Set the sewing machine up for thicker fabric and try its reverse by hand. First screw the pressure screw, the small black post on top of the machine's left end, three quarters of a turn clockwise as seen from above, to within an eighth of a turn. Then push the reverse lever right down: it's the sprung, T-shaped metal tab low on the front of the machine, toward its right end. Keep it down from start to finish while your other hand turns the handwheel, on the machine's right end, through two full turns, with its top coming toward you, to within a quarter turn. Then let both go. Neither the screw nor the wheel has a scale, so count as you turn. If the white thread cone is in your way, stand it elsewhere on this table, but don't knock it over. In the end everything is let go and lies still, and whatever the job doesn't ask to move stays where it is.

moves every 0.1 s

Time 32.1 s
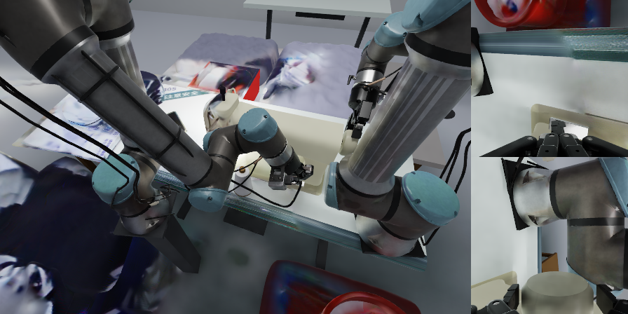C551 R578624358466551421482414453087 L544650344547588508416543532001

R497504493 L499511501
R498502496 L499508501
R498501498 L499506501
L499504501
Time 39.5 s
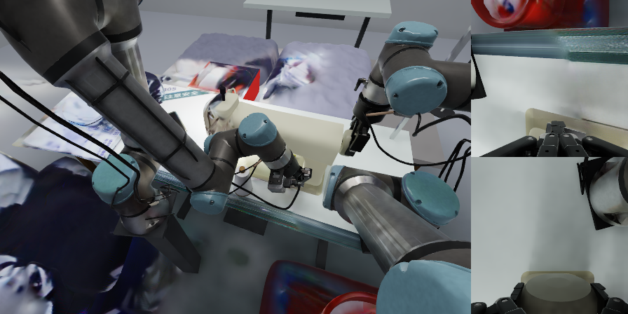C551 R578628360497600501465499406077 L543653344547588507415542532000

R501500503517500494514 L501498502
R501500502511500496510 L501498502
R500501500496500502510 L501498502
R499502498483500507510 L501498502
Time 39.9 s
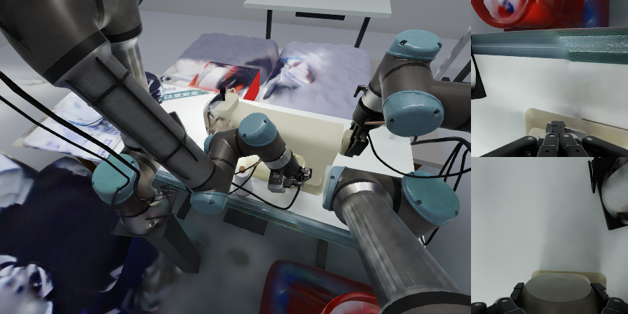C551 R579628361500600510465509407082 L543653344547588507415542532000

R498501495465500513510 L501498502
R497499493451500518500 L501498502
R497497492441500522500 L501498502
R497495492434500525500 L501498502
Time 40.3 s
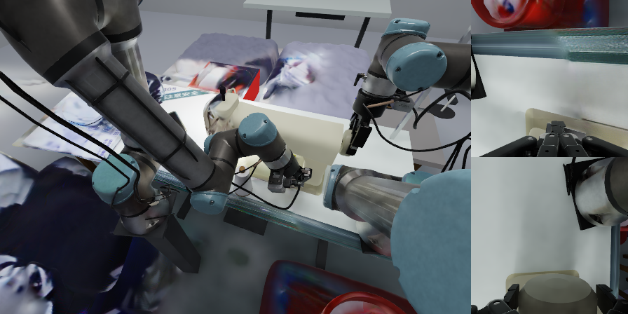C551 R578628359487596475466472410087 L543653344547588507415542532000

R497493493434501525500 L501498502
R498492494436501525500 L501498502
R498493496447501520500 L501498502
R499494497458500516500 L501498502
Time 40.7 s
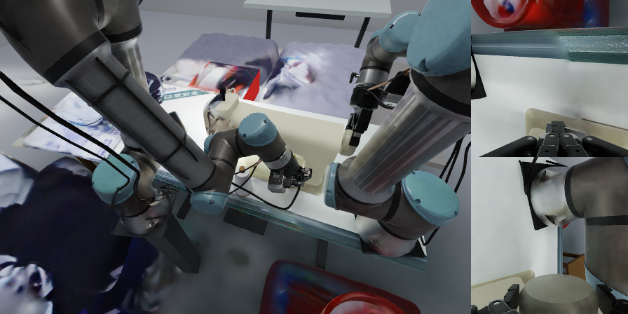C551 R577627357470566431476425438087 L543653344547588507415542532000

R499495498472500511486 L501498502
R500497499483500507486 L501498502
R500499500497500501486 L501498502
R501501501508500497490 L501498502
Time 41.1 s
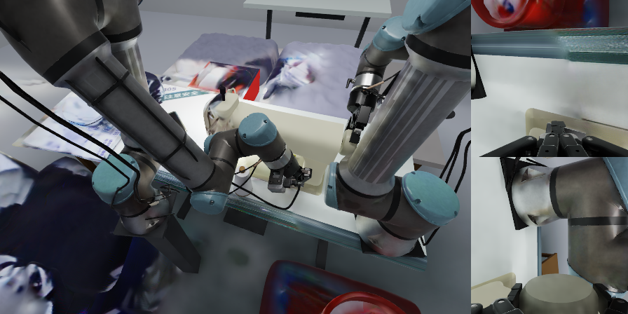C551 R577626357466551421482414452081 L543653344547588507415542532000

R501503503522500492492 L501498502
R502504504533500487493 L501498502
R502505506540500485493 L501498502
R503505507545500483493 L501498502
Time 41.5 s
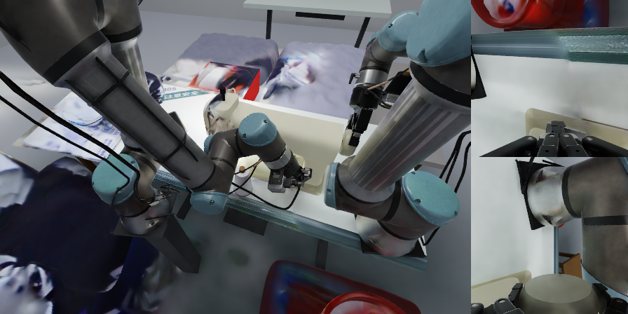C551 R577627357472570435475429434080 L543653344547588507415542532000

R503504507546500483490 L501498502
R503504507546500483490 L501498502
R503503508545500483490 L501498502
R503502508544500483490 L501498502
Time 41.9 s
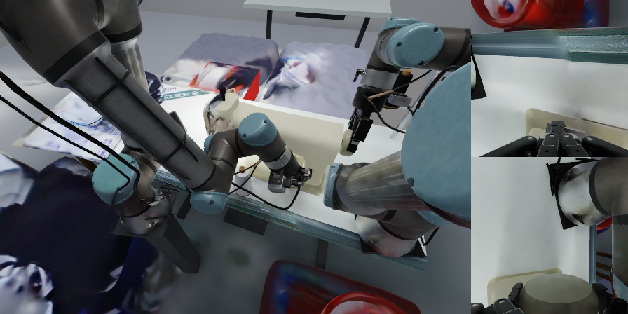C551 R578628359483593466467463413080 L543653344547588507415542532000

R503502507541500484490 L501498502
R503501507539500485490 L501498502
R503500506534500487490 L501498502
R502500505529500489490 L501498502
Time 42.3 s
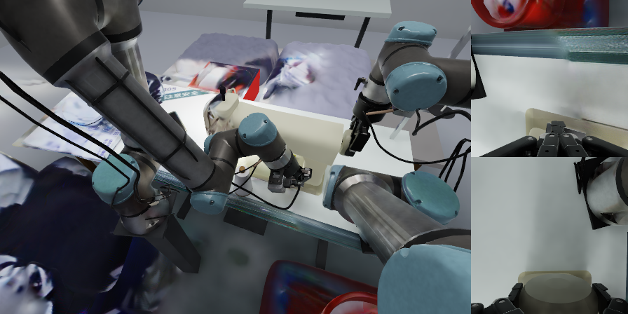C551 R578628360495600498464497407080 L543653344547588507415542532000

R502500504520500492514 L501498502
R501500502513500495507 L501498502
R500500500497500501507 L501498502
R499500498483500506507 L501498502
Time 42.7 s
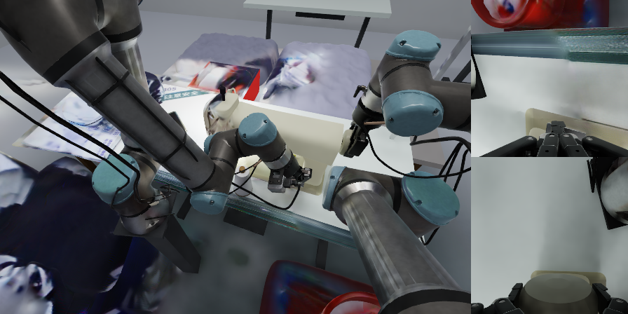C551 R578628361500600509464509407084 L543653344547588507415542532000

R498499495465500513507 L501498502
R498498493451500519500 L501498502
R497496492441500523500 L501498502
R497494492435500525500 L501498502
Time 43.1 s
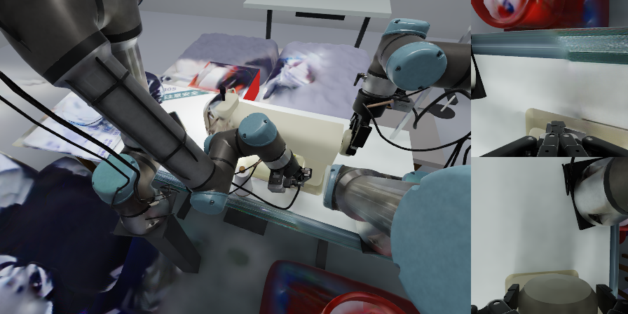C551 R578628359487596474466471411087 L543653344547588507415542532000

R497493493435500525500 L501498502
R498492495437500524500 L501498502
R498493496448500520500 L501498502
R499494497458500516500 L501498502
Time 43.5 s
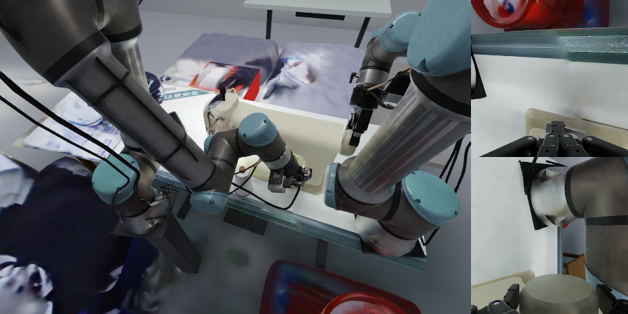C551 R577627357472570434475429435087 L543653344547588507415542532000

R499495498472500511500 L501498502
R500497499483500507500 L501498502
R500498499491500504500 L501498502
R500499500496500502500 L501498502
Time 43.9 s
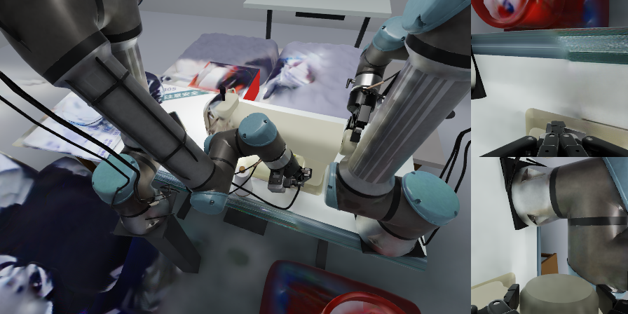C551 R577626357466550420482414453087 L543653344547588507415542532000

L501498502
L501498502
L501498502
L501498502
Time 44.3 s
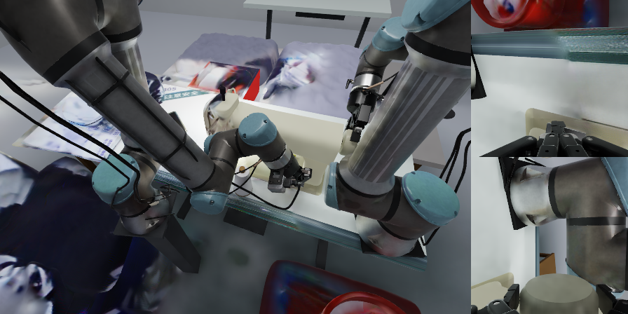C551 R577626357466549420483413454087 L543653344547588507415542532000

L501498502
L501498502
L501498502
L501498502
L501498502
R500500500500500499486 L501498502
R500500500500500500486 L501498502
R500501500506500497486 L501498502
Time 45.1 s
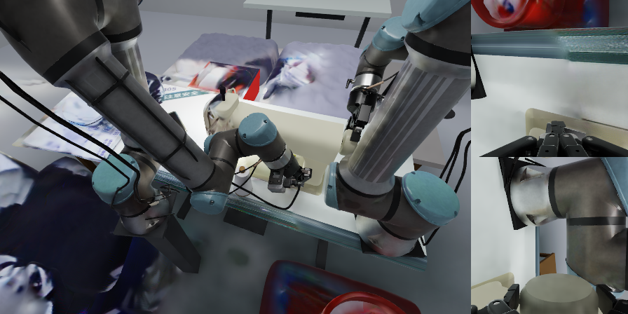C551 R577626357466549420483413454087 L543653344547588507415542532000

R501502501512500495490 L501498502
R501503502524500491492 L501498502
R502505503533500487500 L501498502
R502505504540500485500 L501498502
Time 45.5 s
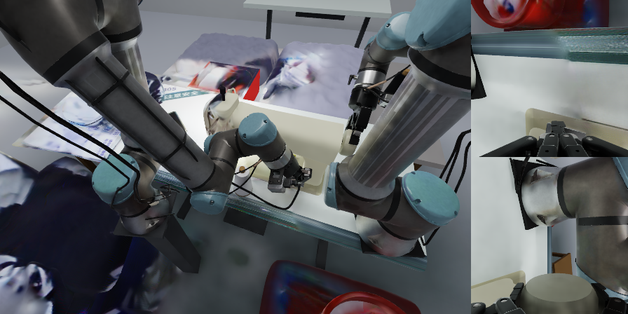C551 R577626357468561427478421443078 L543653344547588507415542532000

R502505505544500483500 L501498502
R503505506545500483490 L501498502
R503504506545500483490 L501498502
R503504506544500483490 L501498502
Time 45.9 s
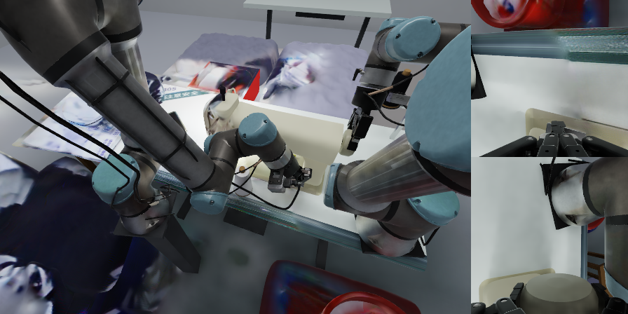C551 R578627359480589459468454417078 L543653344547588507415542532000

R503503507543500483490 L501498502
R503503506541500484490 L501498502
R503502506538500485490 L501498502
R502502505533500487490 L501498502
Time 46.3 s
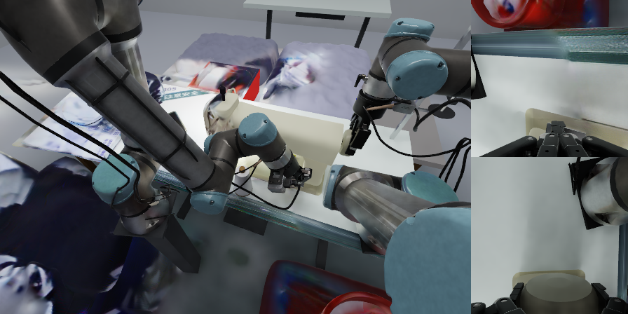C551 R578628360493599492465490407078 L543653344547588507415542532000

R502501504528500489490 L501498502
R502501503519500493514 L501498502
R501501502512500496510 L501498502
R500501499496500502510 L501498502
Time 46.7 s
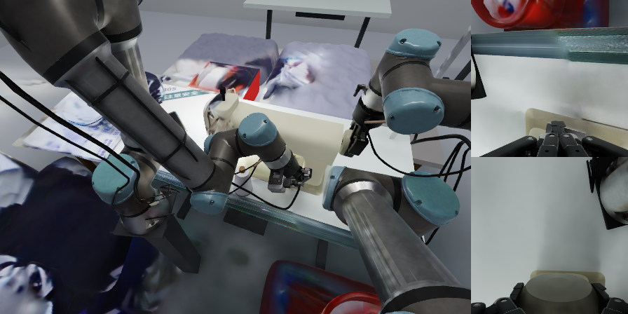C551 R578628361500599510465509407078 L543653344547588507415542532000

R499501497483500506510 L501498502
R498500495465500513509 L501498502
R497499493451500518500 L501498502
R497497492441500523500 L501498502
